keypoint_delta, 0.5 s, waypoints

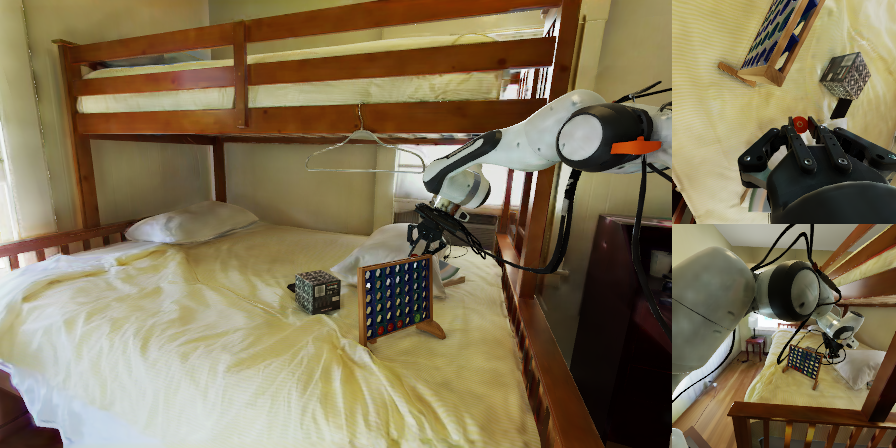R 267 315 1034, -39 91 13, -82 -40 42, 30. Camera 523, 0 20 98, 100 -2 0

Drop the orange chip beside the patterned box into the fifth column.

R472417427492485555537512514
